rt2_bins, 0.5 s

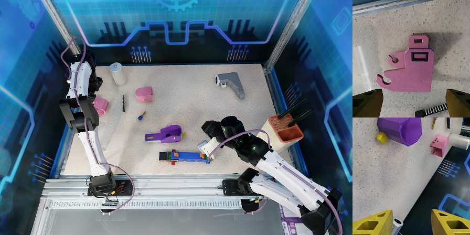R 208 -126 190, 60 52 -60, 28 57 77, 35. L 435 424 140, 2 25 -97, 99 -16 -2, 61. Camera -164 -8 951, 49 1 -87, 0 -100 -2

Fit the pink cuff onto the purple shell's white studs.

0 128 128 128 128 128 128 155 130 139 104 132 127 129 89
